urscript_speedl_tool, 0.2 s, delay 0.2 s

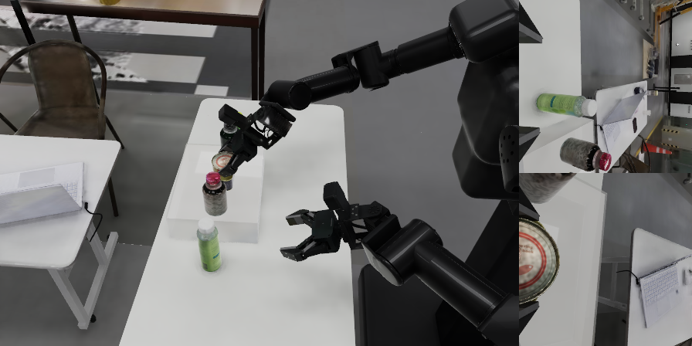R -108 892 942, -70 72 -4, -6 0 100, 80. L 60 807 613, -90 40 16, 18 0 98, 84. Camera 1050, 0 70 71, 100 0 0

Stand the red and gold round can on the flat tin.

speedl(in_tool([-0.004, -0.005, -0.024, 0.01, -0.01, 0.00]), a=5) # right
rq_move(25) # right
speedl(in_tool([0.000, 0.000, 0.000, 0.00, 0.00, 0.00]), a=5) # left
rq_move(55) # left
